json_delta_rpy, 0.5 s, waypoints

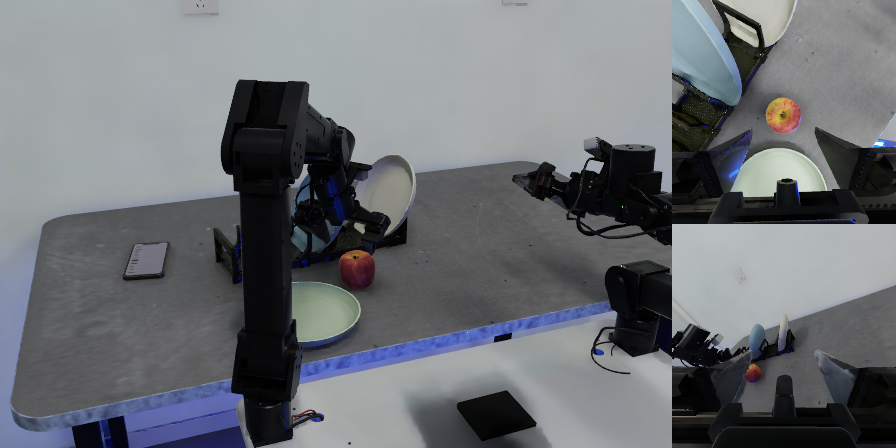R 227 -240 207, 93 35 -13, 26 -86 -44, 90. L 321 72 99, 28 -32 -91, -76 -65 0, 90. Camera -668 433 598, 87 -30 -40, -32 -95 0

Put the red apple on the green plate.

{"left": {"position": {"x": 21.1, "y": -22.4, "z": -64.3}, "rotation": {"roll": 0.1, "pitch": 0.1, "yaw": 0.0}, "grip": 1.00}}
